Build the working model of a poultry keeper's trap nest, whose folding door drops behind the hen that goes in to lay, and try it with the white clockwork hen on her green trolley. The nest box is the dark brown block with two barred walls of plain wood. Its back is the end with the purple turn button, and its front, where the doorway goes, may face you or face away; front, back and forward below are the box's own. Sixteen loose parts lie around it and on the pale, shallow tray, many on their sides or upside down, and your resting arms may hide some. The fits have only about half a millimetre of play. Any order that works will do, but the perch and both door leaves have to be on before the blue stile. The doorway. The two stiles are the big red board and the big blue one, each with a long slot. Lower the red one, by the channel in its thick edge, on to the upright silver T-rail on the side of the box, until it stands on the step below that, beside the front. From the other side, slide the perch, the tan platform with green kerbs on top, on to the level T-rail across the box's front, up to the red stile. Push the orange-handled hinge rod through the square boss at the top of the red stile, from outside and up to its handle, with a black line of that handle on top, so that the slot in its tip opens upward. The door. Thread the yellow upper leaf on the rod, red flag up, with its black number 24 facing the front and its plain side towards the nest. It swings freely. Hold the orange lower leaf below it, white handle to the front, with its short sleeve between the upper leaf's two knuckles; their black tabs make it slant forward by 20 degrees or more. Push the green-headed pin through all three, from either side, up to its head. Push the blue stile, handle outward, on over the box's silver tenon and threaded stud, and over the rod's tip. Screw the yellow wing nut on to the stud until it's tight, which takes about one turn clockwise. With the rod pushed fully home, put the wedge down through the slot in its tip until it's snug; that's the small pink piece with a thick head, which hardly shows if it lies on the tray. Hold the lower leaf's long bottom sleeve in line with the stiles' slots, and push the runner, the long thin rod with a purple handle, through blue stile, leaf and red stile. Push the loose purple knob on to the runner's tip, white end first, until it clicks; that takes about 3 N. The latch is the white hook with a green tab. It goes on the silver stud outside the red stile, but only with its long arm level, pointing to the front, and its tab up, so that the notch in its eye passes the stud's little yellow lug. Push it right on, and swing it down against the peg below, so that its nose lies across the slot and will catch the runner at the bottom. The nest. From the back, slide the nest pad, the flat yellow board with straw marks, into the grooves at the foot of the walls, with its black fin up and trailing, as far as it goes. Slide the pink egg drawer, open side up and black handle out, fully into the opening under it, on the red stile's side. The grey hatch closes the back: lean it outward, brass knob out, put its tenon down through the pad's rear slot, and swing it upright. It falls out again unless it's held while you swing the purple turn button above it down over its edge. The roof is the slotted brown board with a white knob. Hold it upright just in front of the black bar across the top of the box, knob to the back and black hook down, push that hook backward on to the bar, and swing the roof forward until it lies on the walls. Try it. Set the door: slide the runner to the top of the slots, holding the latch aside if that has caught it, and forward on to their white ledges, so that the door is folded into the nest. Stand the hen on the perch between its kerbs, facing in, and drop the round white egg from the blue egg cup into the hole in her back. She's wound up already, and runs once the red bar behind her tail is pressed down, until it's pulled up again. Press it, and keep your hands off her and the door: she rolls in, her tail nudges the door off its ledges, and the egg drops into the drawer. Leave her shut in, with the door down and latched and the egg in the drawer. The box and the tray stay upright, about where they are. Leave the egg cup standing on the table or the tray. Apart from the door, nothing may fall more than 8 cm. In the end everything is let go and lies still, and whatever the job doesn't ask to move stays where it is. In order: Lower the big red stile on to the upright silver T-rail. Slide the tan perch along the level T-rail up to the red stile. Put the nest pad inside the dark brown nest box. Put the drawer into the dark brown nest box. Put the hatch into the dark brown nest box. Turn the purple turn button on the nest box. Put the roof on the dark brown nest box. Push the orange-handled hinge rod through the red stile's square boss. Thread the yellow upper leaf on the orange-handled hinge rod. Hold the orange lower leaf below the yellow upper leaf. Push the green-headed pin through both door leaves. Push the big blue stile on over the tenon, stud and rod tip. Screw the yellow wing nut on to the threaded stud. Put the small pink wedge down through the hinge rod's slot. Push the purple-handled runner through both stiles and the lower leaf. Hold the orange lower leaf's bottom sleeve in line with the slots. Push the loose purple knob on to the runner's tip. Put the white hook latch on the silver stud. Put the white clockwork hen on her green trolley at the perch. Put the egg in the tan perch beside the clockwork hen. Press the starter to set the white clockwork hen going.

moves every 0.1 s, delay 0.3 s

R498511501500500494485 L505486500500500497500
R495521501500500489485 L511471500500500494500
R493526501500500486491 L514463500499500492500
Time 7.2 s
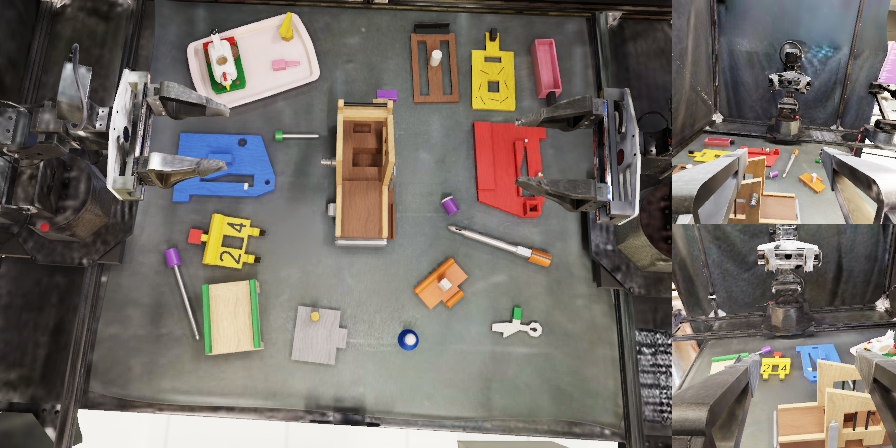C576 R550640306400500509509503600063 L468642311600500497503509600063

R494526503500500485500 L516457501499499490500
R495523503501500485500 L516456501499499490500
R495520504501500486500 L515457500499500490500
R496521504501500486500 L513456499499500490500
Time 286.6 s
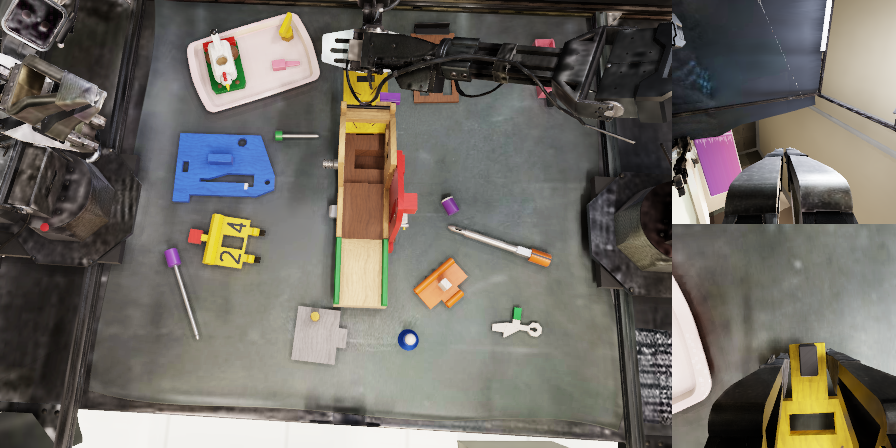C576 R512708378500585552600503495023 L454594299586452484547588494000

R490499483499496500500
R491500482499497499500
R490500482499496500500
R500500500500500500500
R500500500
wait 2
R499501498499500500508
R500502498
R500503498498500500500
R500503498
R499503497498500500500
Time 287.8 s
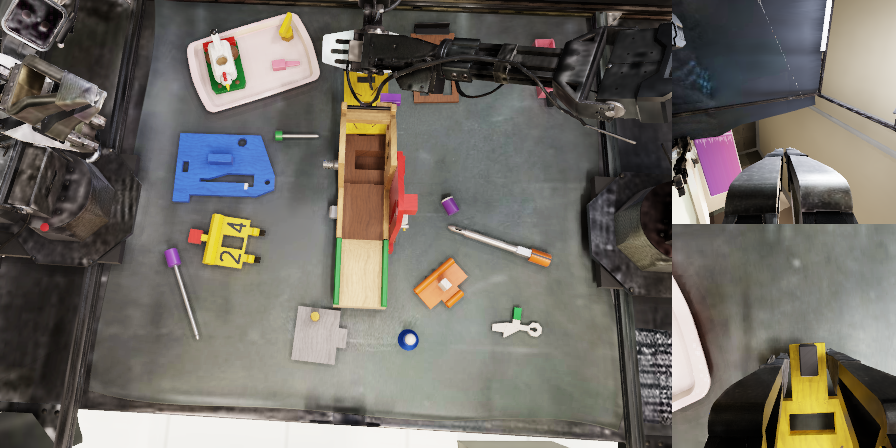C576 R512708378501585552600503495023 L454594299586452484547588494000

R499503496
R499503496
R499502495498500500500
R499503494
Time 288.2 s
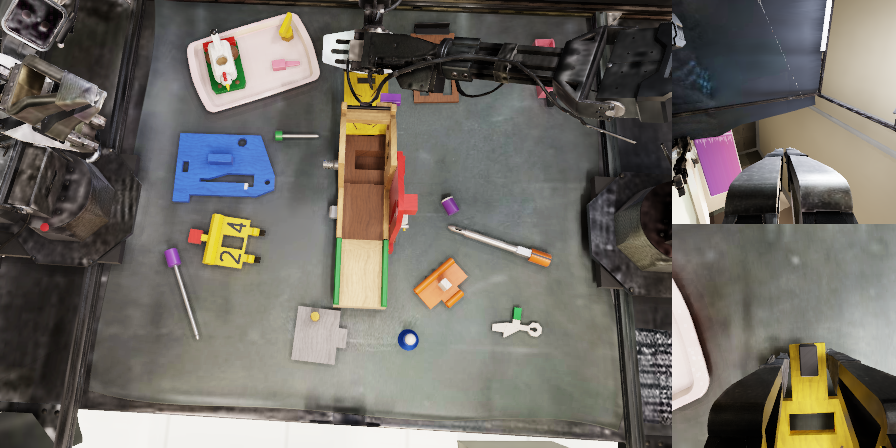C576 R512708378501586551600503494023 L454594299586452484547588494000

R499503493
R499502492
R499501491
R499501491
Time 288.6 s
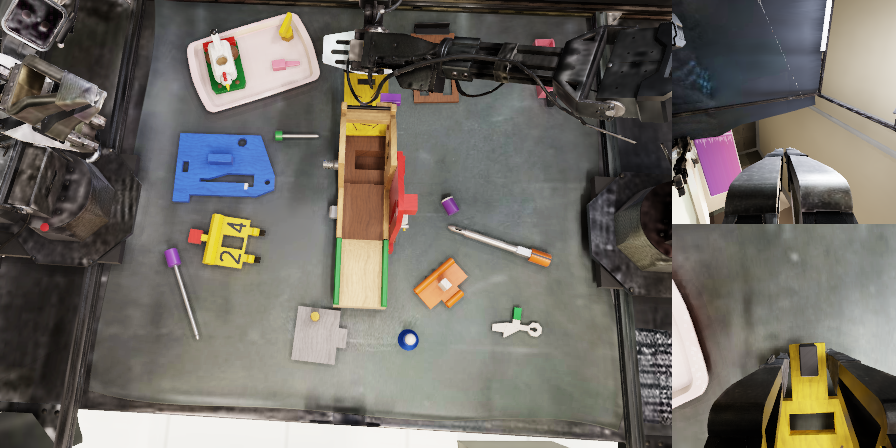C576 R512709377501587550600503494023 L454594299586452484547588494000

R498499492
R498498492
R498498492
R498498492
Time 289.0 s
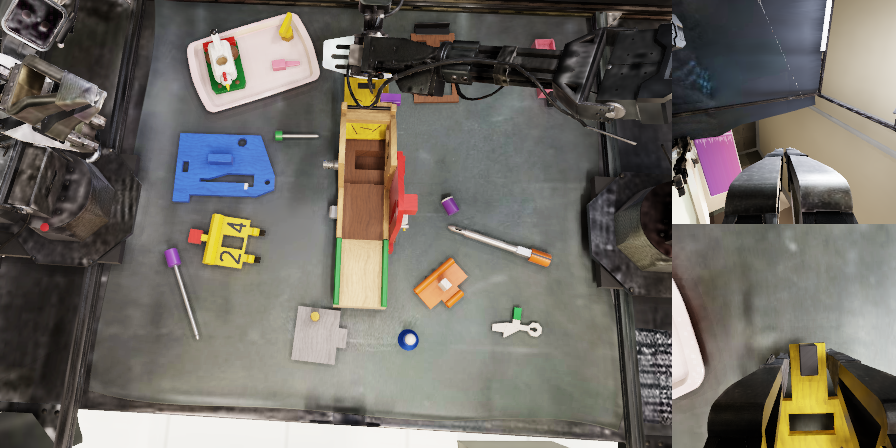C576 R512710376501587549600502494024 L454594299586452484547588494000

R498498492
R498498493
R498498495
R498498496
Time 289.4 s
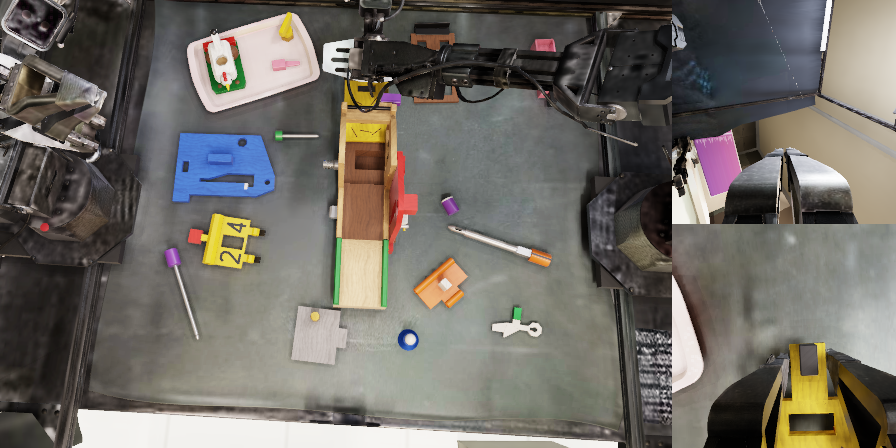C576 R512710374501587549600502494024 L454594299586452484547588494000

R498498496
R498498496
R498498496
R498498496
R498497497
R498498497
R498499497
R499499498
hold
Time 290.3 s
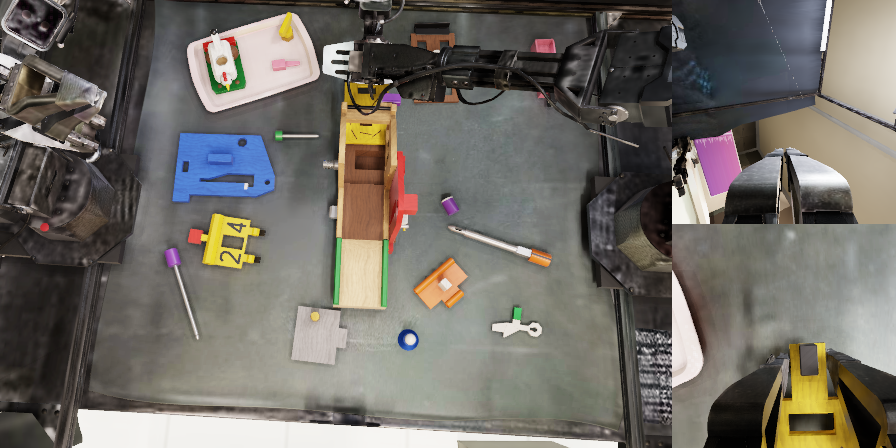C576 R512709373501587549600502494024 L454594299586452484547588494000

R498499499
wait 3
R499499498498500500500
R499499497497500501500
R498498496496500501500
R499496498495500501500
R498496498494500501500
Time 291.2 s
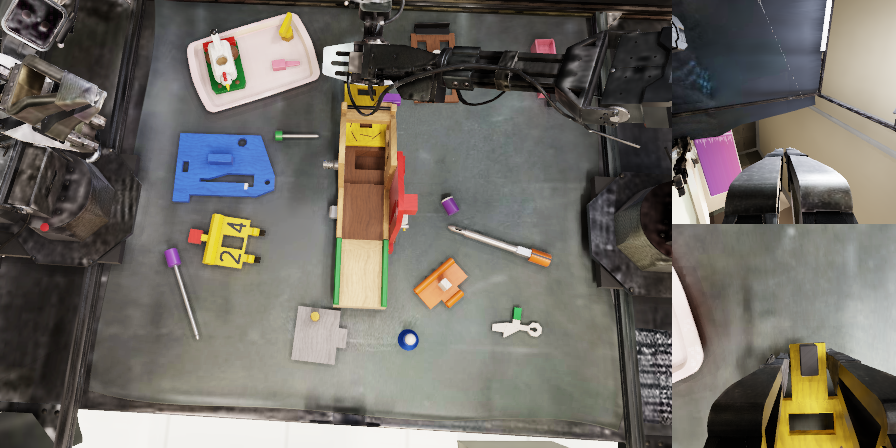C576 R512710372501588548600502494024 L454594299586452484547588494000

R499496500494501502500
R499496501494501502500
R499496503494501502500
R499496502494501502500
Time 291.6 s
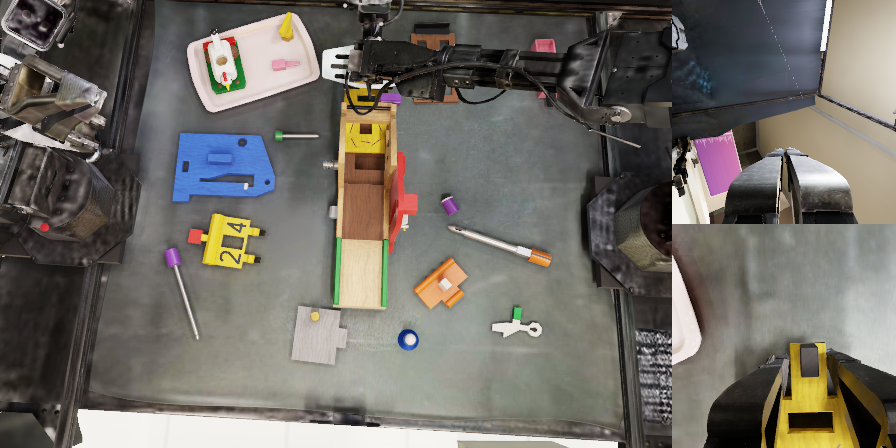C576 R512710369501591542600501495024 L454594299586452484547588494000

R499498501493501502500
R499499502493502502500
R500499502493502501500
R500500502493501501500
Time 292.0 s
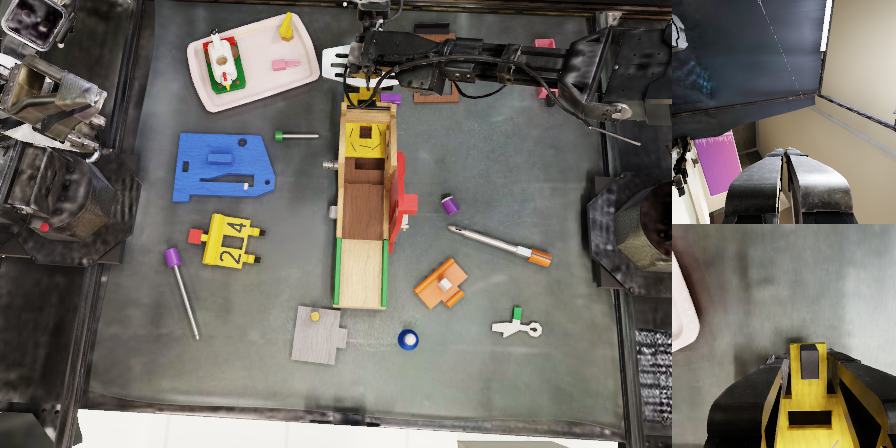C576 R512710367501594534600501495024 L454594299586452484547588494000

R500500500500500500500
R500500500500500500500
hold
hold
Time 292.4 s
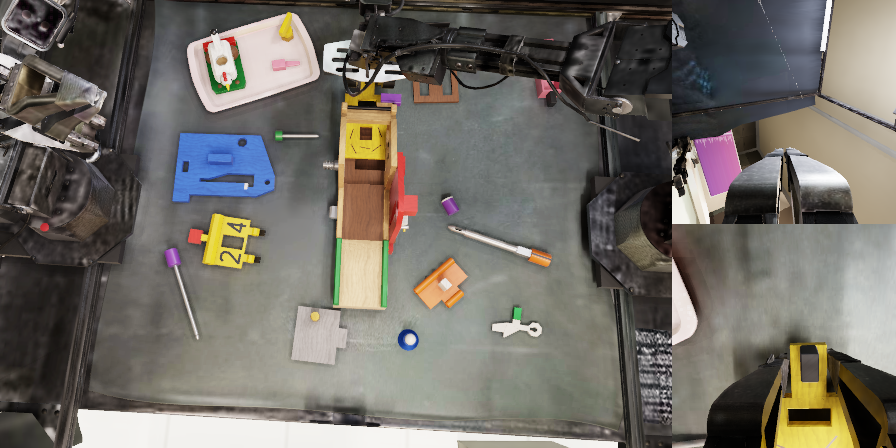C576 R513709367501596528600501494024 L454594299586452484547588494000

hold
R500501499498500500500
R498501499497500500500
R498502499496500500500
R497502499496500501500
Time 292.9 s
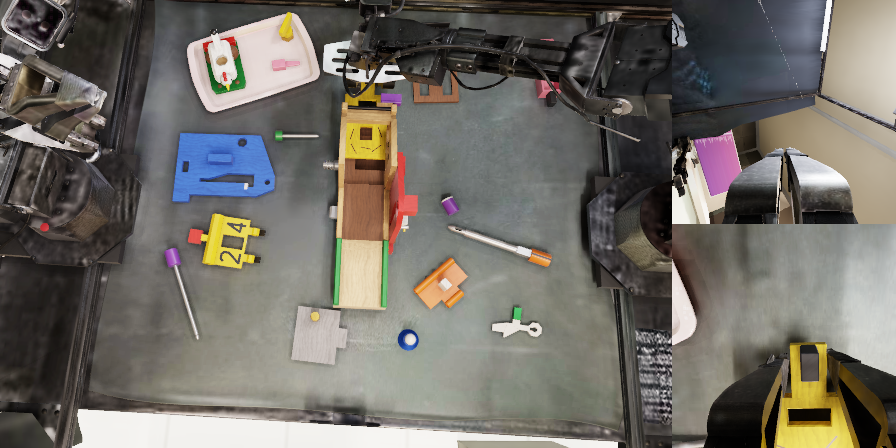C576 R513709367501596529600500494024 L454594299586452484547588494000

R496503498495500501500
R496503497495500501500
R496504497495500501500
R496504496494500501500
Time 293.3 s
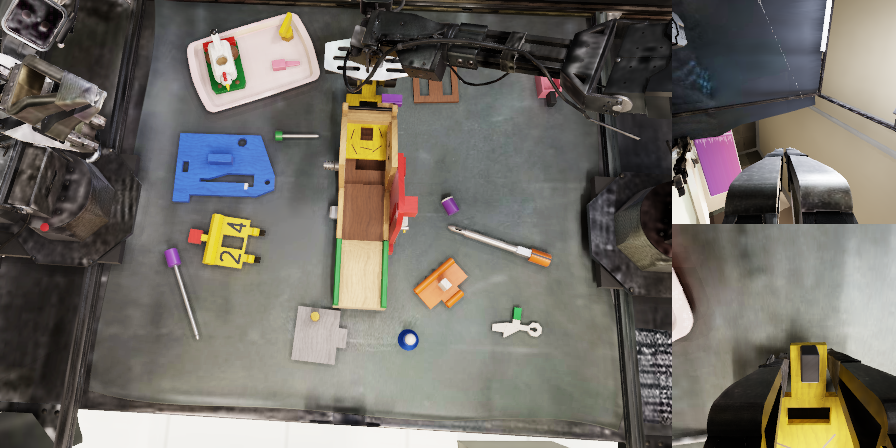C576 R513709366501597524600500495024 L454594299586452484547588494000

R496504496494500501500
R496504496494500501500
R496504496494501500500
R496504495494501500500
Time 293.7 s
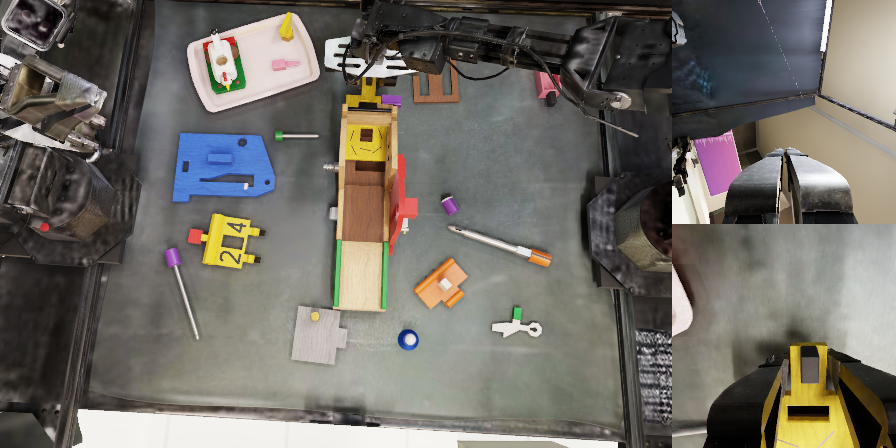C576 R513709365500598519600501495024 L454594299586452484547588494000

R496504495495500501500
R495504494494500501500
R496504494494500501500
R495504494494500501500
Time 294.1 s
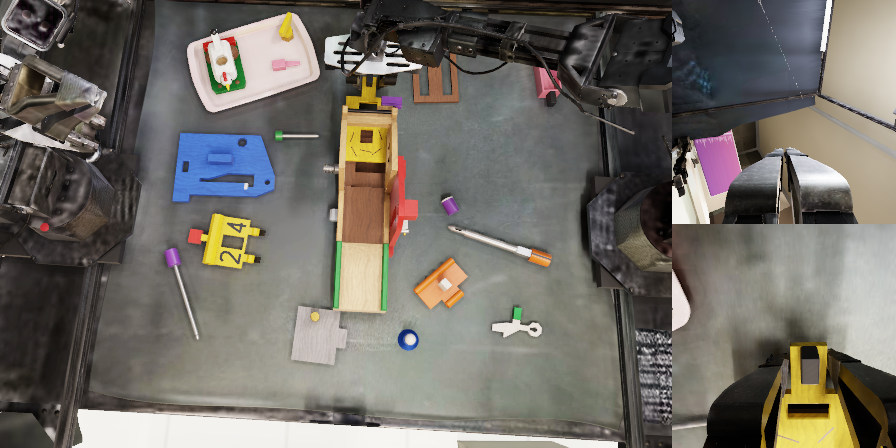C576 R513709365500599513600500494024 L454594299586452484547588494000

R495504493494500501500
R496504494494500500500
R495504493493500500500
R496505493492500500500
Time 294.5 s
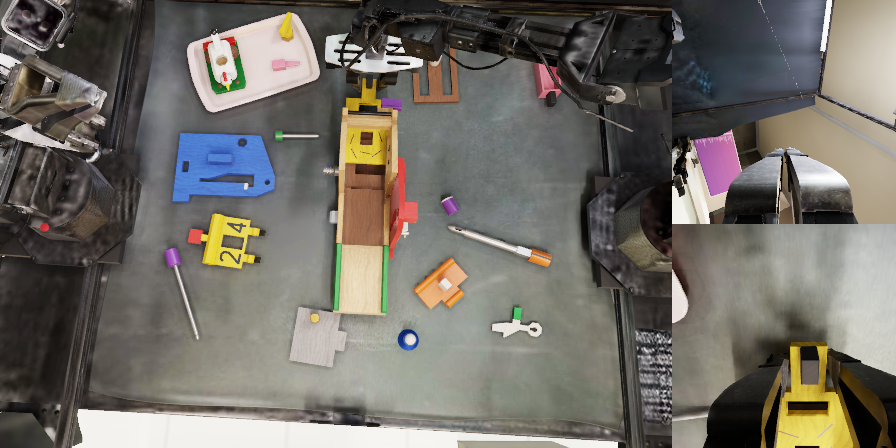C576 R513708364500600507600501494024 L454594299586452484547588494000

R495504492492500501500
R495504491492500501500
R496504491492501501500
R498506497493501500500
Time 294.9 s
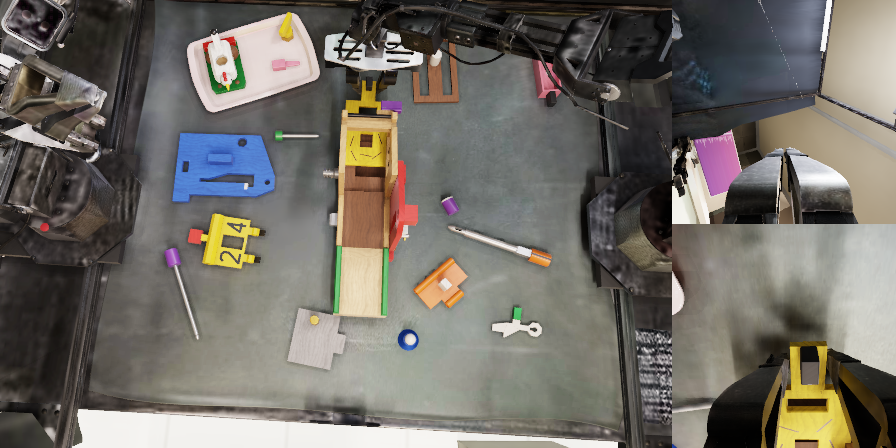C576 R513709362500600500600500494024 L454594299586452484547588494000

R499506500493501500500
R501507501493501500500
R502507502494502500500
R502506504494502500500
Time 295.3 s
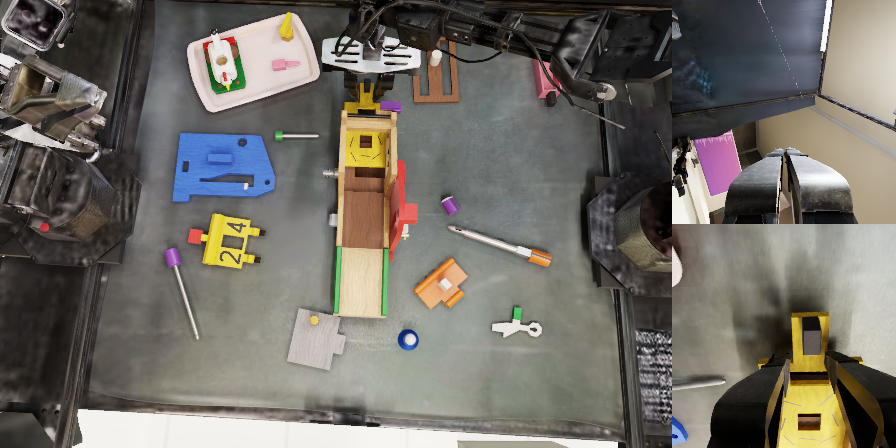C576 R511708357499600491600500496021 L454594299586452484547588494000

R503507505494502500508
R503507505494502500500
R503507504494502500500
R503507504493503500500
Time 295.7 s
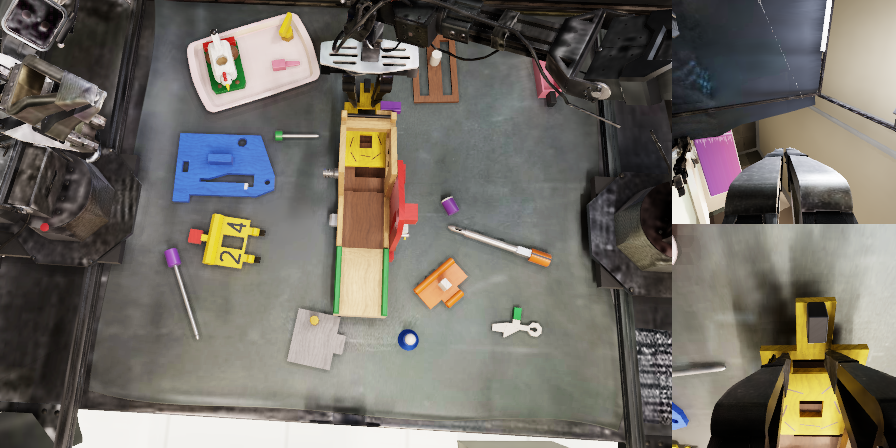C576 R511708355499599484600501497021 L454594299586452484547588494000

R502507504494502499500
R502507504496502499500
R502506503497502500500
R503507503497502500508
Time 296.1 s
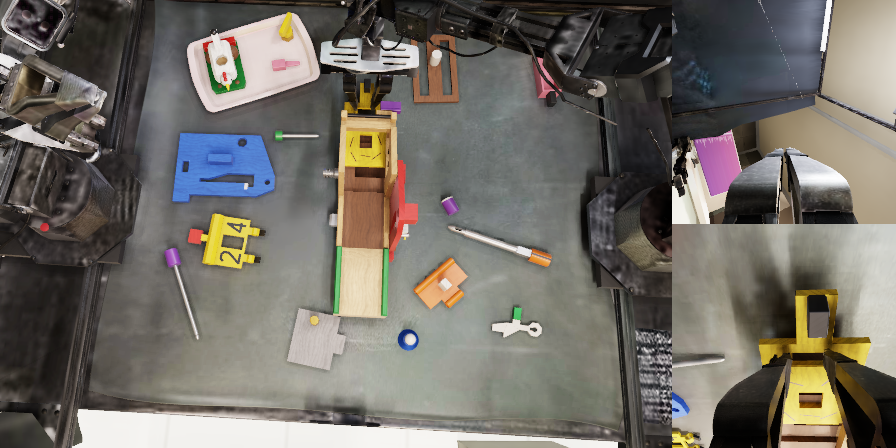C576 R511708354498597477600501496020 L454594299586452484547588494000

R503507504497502499500
R504507506498502499500
R504508506
R503507507499502499508
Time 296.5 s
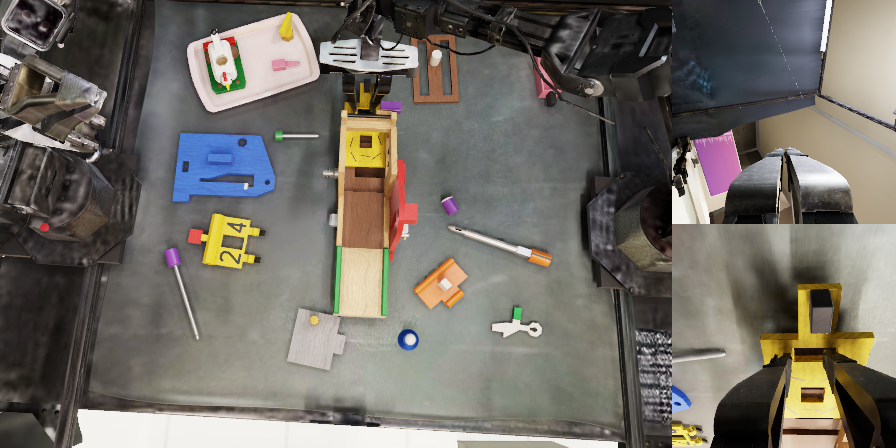C576 R510707353498597475600501496018 L454594299586452484547588494000

R503508508
R503507508
R503507508
R503507508
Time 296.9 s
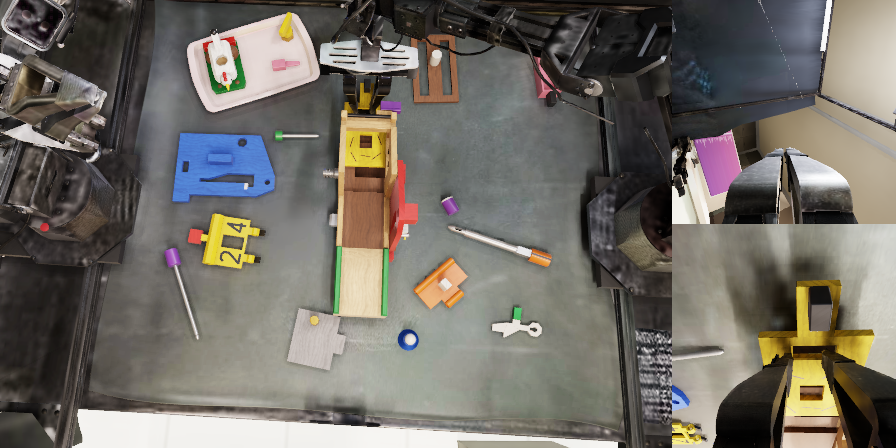C576 R511708352498597474600501496017 L454594299586452484547588494000

R503507508
R503507508500502500508
R503507508
R503506508
R504506507
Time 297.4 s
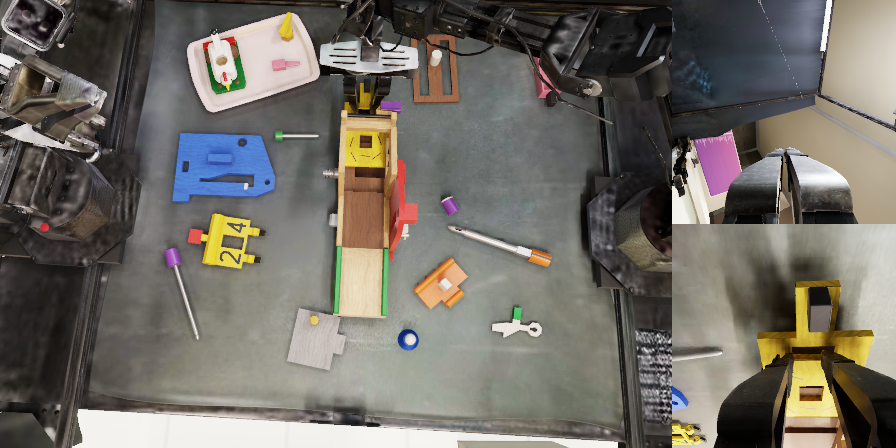C576 R511708352499597474600500496016 L454594299586452484547588494000

R504506507
R504506507
R505506507
R504506507
R504506506
R504506507
R504506506
R504505506
R504506506
R504505507
R504506506
R504505506499502499508
R503499506501501499490
R502492506503501499490
R501488505504500499492
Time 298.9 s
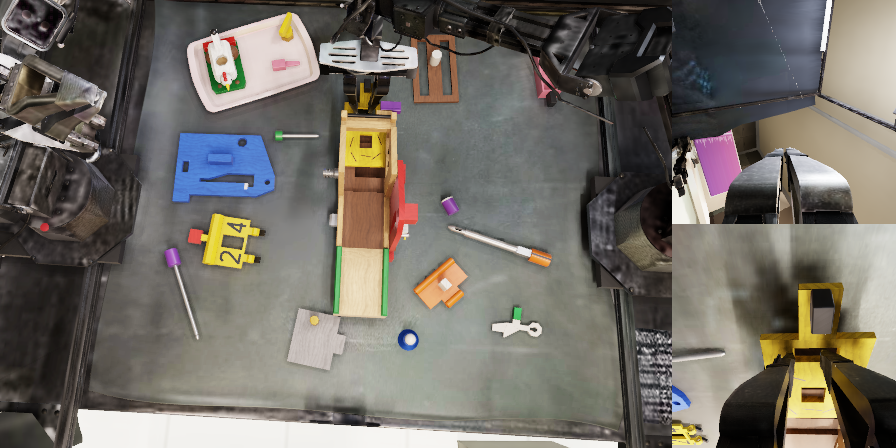C576 R510708353498597474600501496015 L454594299586452484547588494000

R499481505505500500500
R499480508507500500500
R499484511508500500500
R500487513508501501500
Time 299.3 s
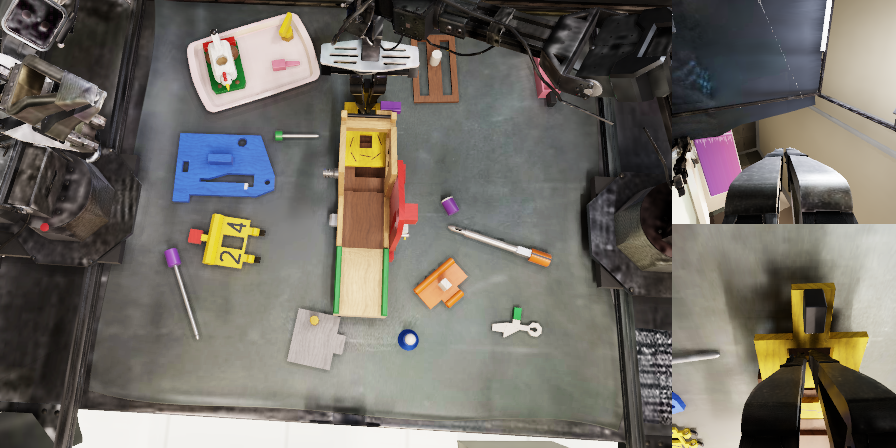C576 R512706353500597477600499497000 L454594299586452484547588494000

R500488515508501501500
R500490517509502501500
R501492519509502501500
R500492520508501501500
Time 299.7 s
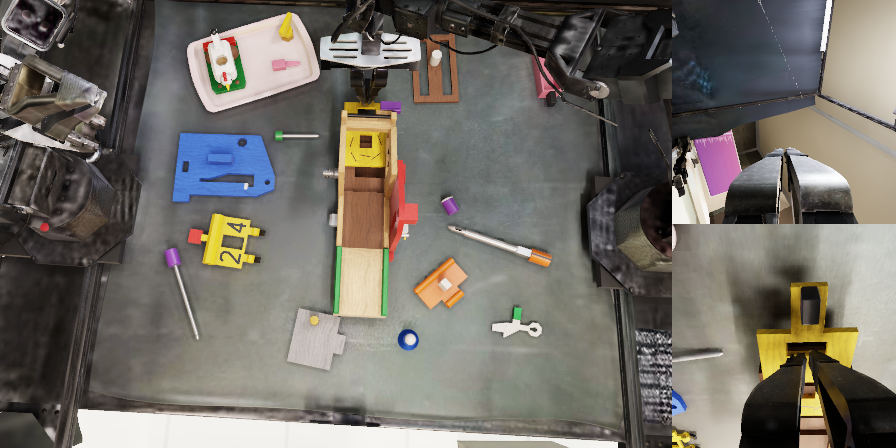C576 R512703356501599484600499498000 L454594299586452484547588494000

R501494520508501501500
R501494521508501501500
R501493523508502501500
R502498521507502501500
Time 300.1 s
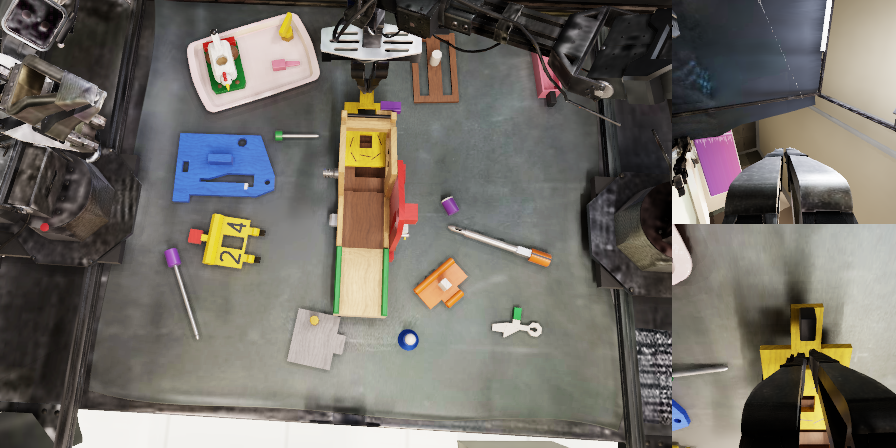C576 R512702361501600493600499498000 L454594299586452484547588494000

R502500519507502501500
R503504519506502500500
R505508517505502499500
R505511514503502499500
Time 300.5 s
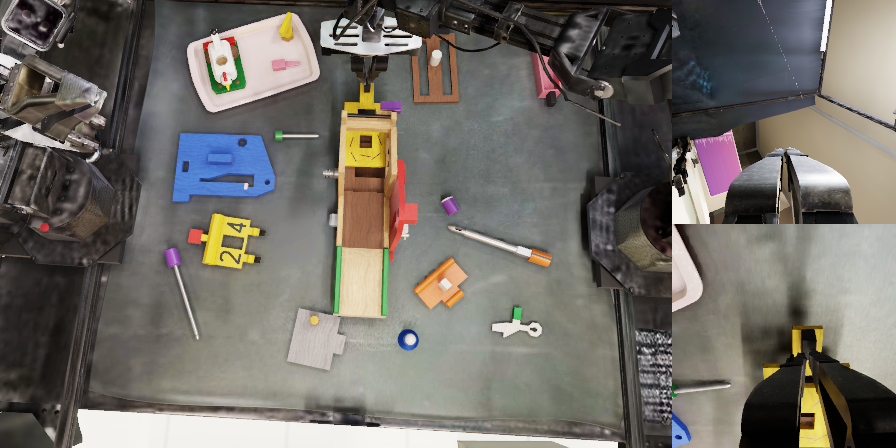C576 R511702365500600500600500498000 L454594299586452484547588494000

R505513511502502499500
R506517507
R506517506500502498500
R506518506499502498500
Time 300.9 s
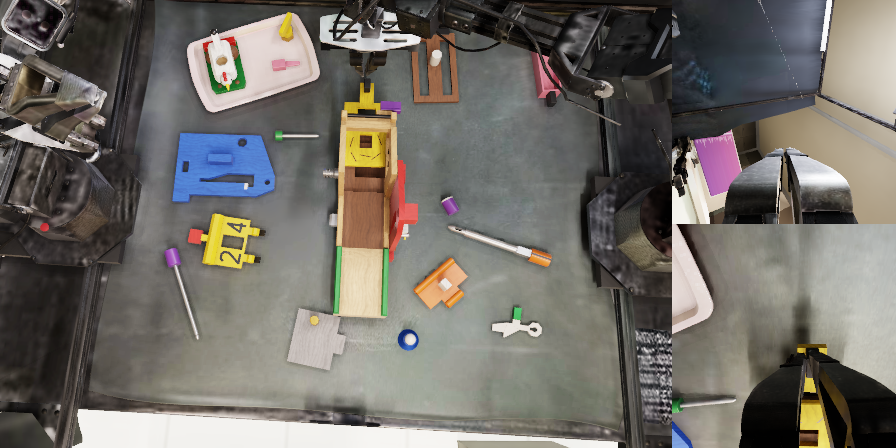C576 R511703368499600505600501498000 L454594299586452484547588494000

R506517506499502498500
R506516506499502498500
R505513504
R505510504
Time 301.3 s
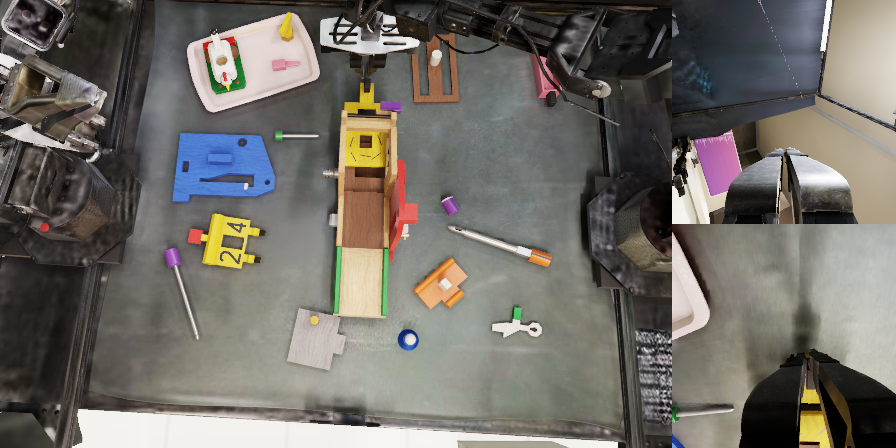C576 R511706369500600505600500498000 L454594299586452484547588494000

R505508504
R505508504
R505508504
R505508505
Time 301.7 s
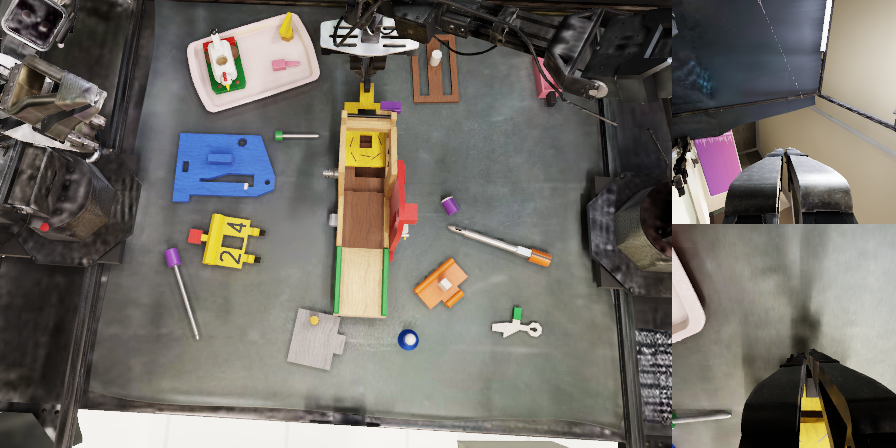C576 R511707369500600505600500498000 L454594299586452484547588494000

R505508504
R505508504
R506508505
R505509504
R505508504
R505508505
R505508505
R505508505
R505508504
R505508505
R504506504
R504505503
R503505502
R504505503
R503504503
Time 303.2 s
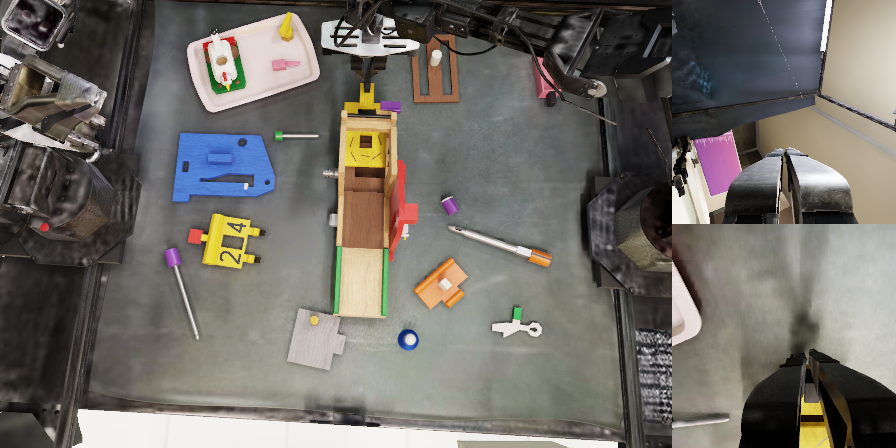C576 R512708369501600505600500498000 L454594299586452484547588494000

R504505504
R504505503
R504505503
R503505503
R503504504
R503504504
R502504501
R502503501
R501503498
R501501497500502500500
R500502497
R499499496499500501500
R498499494
R497497494
R498496493
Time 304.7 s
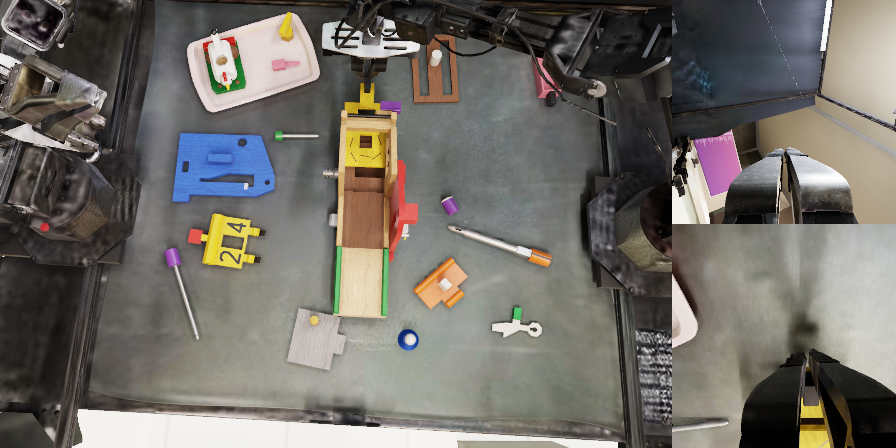C576 R512709368501600504600499496000 L454594299586452484547588494000

R498496492
R498496490
R497496489
R496495488
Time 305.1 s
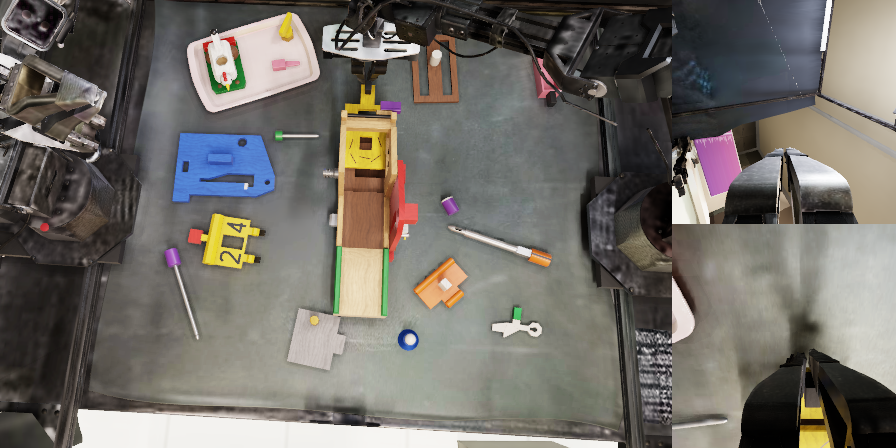C576 R512709368500600503600500496000 L454594299586452484547588494000

R497496489
R498495491499500501500
R498494493
R498494493
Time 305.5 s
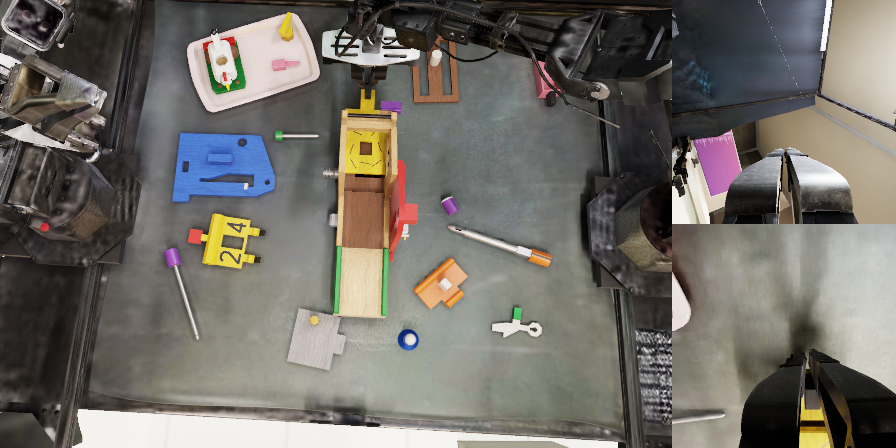C576 R512710364501600503600499497000 L454594299586452484547588494000

R499495493
R498494493
R498494493
R498494493
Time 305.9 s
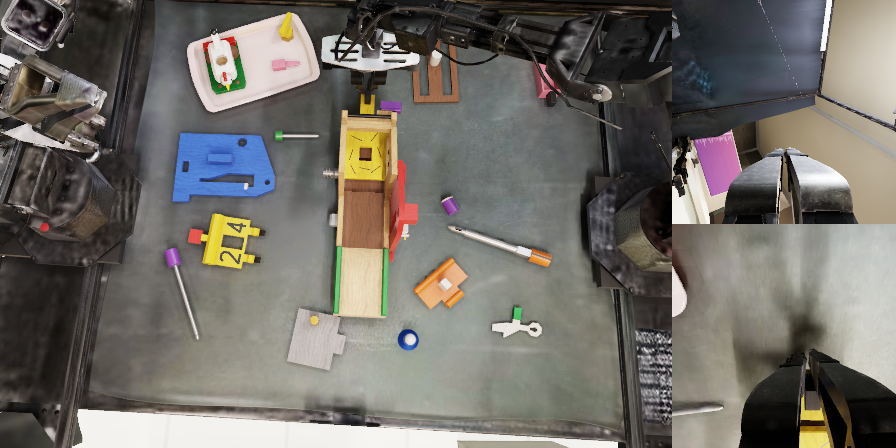C576 R512710362501600502600499497000 L454594299586452484547588494000

R498494493500501501500
R498495493
R498495493499500501500
R498494492
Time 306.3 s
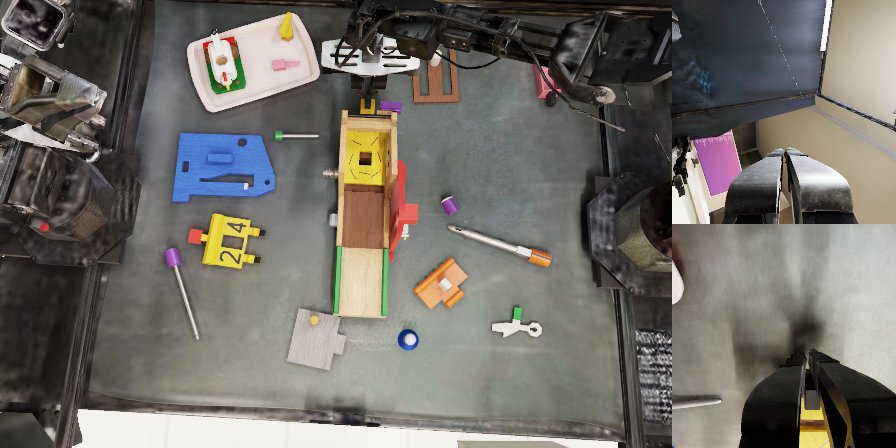C576 R512710360501600502600499497000 L454594299586452484547588494000

R498494493
R498495493
R498494493499501501500
R498494493
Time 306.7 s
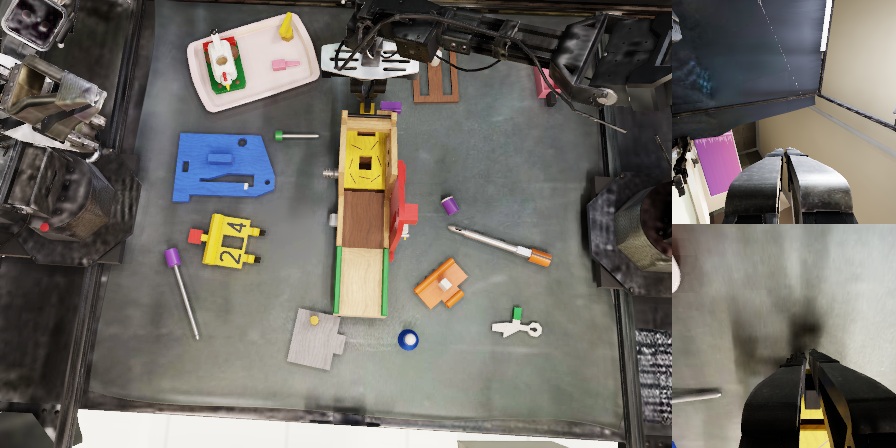C576 R512710358501600500600499497000 L454594299586452484547588494000

R499494493
R499495494
R499495494
R498496494
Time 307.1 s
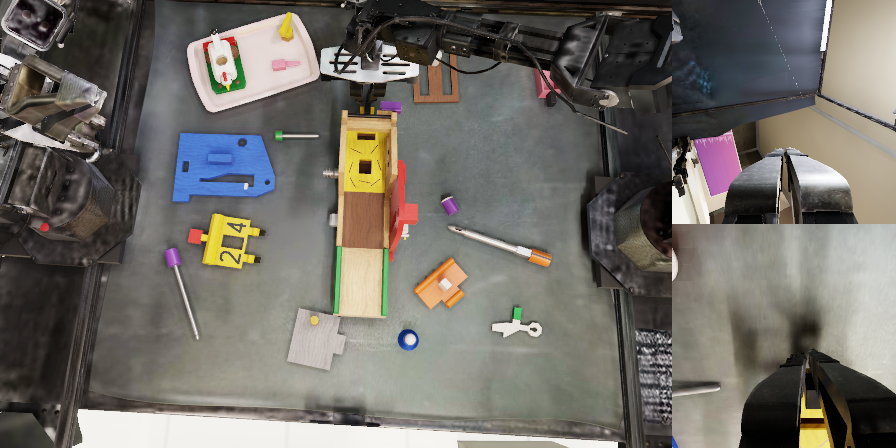C576 R512709357501600500600499496000 L454594299586452484547588494000

R498495495
R498495495
R498495495
R498496495
R498495495
R498496494
R498496494
R498495495
R498495495
R498495495
R498495495
R498496495
R498496494
R498496494
R498496495
R498496495
R498496494
R498495495
R498495495
R498495495
R500500500
R500500500
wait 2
R502493507
R503486514
R504476515
R505470515
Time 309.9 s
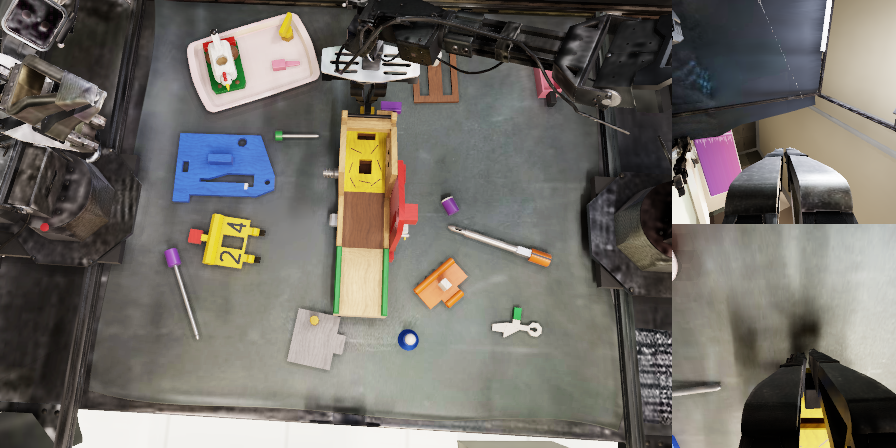C576 R512709357501600500600499496000 L454594299586452484547588494000

R503463510502499506500
R500457505502497511500
R497455497503495516500
R497456491503494518500
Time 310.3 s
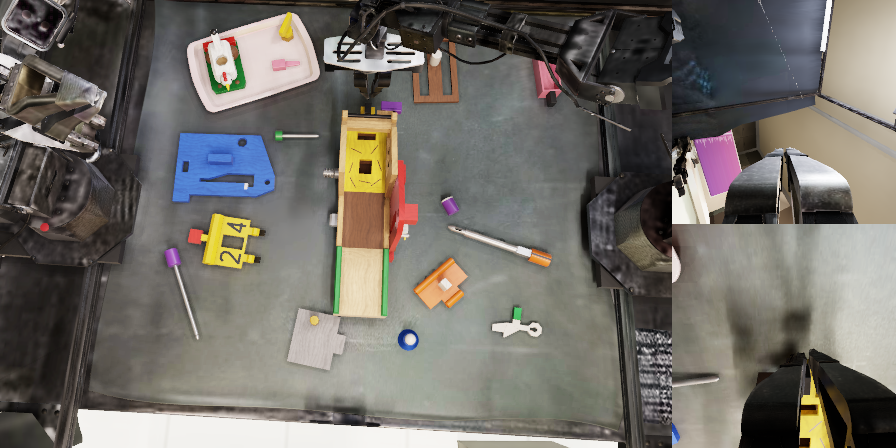C576 R513702359500600498600500498000 L454594299586452484547588494000

R497455489504493519540
R498455487504494520540
R500456485504494520540
R502456485505494520530
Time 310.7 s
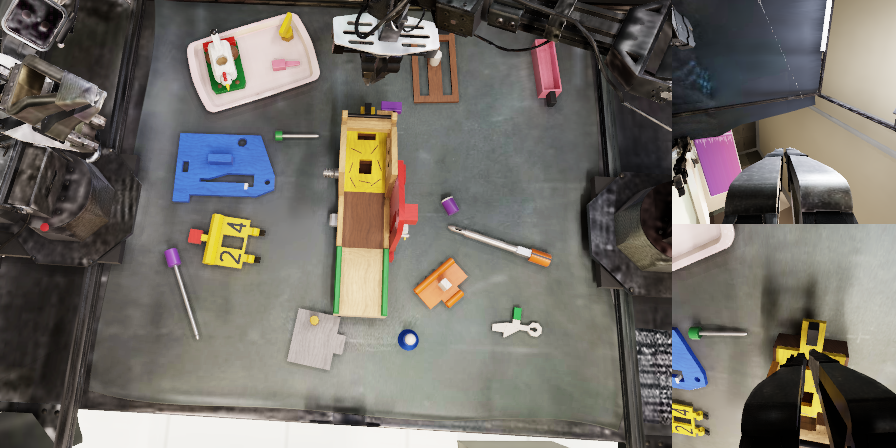C576 R512686355480598500598520506010 L454594299586452484547588494000

R505457485506495520517
R506459484506496520507
R509461484507496520500
R511462485508497520500
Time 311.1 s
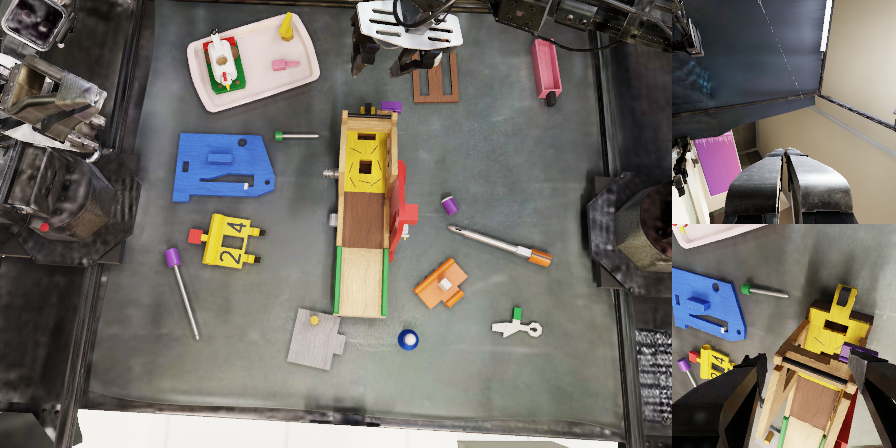C576 R513670349457590502589542516059 L454594299586452484547588494000

R510468487508498520500
R508476488508498520500
R502495493508499519500
R498509498508500518500
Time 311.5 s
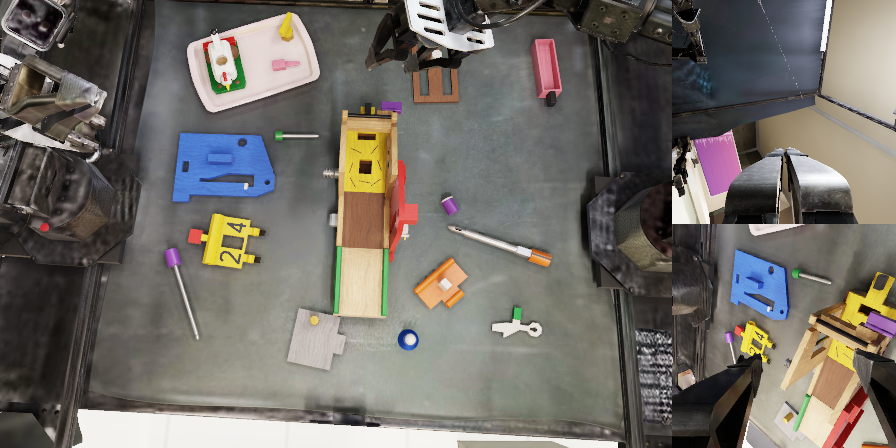C576 R517655343435576506575562525060 L454594299586452484547588494000

R502525508510506514500
R509534517511511511500
R516537521510514505500
R522537523508515500500
